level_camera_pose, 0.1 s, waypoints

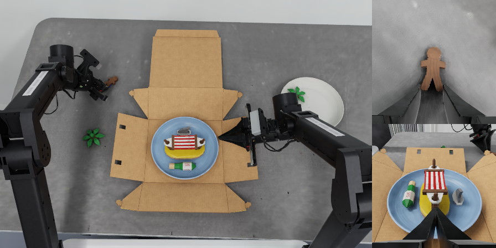R 103 755 335, -94 35 0, 0 -1 100, 0. L -270 835 557, 39 82 42, 72 1 -69, 25. Camera 848, 0 89 45, 100 0 0
R526689334406535500500499600000 L432709389539582542572501431025

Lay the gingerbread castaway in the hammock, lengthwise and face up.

R525689334406534501501499600000 L432708389539582541572501430000
